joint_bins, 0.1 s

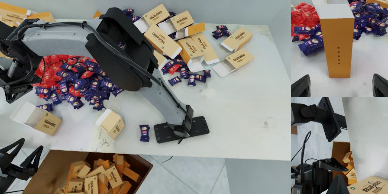R joints 61 123 108 -39 -42 24, 153 121 176, -39 70 -60, 61 -29 -73, 0. L joints -120 104 35 -23 -78 -91, 31 122 63, 85 -48 -21, -49 -87 -1, 71. Camera -121 -246 599, 43 -7 -90, -18 -98 -1

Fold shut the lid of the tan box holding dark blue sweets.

128 128 128 128 127 128 0 128 128 128 128 128 128 186
